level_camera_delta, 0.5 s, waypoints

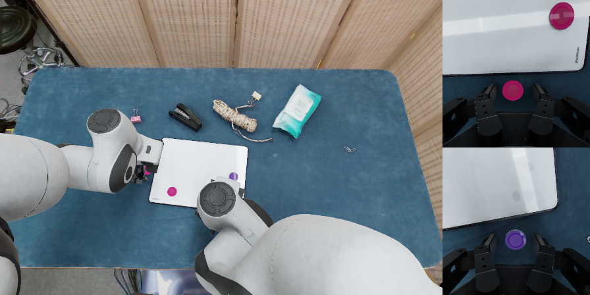R -3 827 87, 1 100 -2, 95 -2 -30, 51. L -243 826 251, 1 100 -3, -14 -2 -99, 51. Camera 894, 0 93 37, 100 0 0

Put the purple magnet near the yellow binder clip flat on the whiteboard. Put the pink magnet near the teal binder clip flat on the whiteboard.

R501497500503503501499 L499501503503501501500
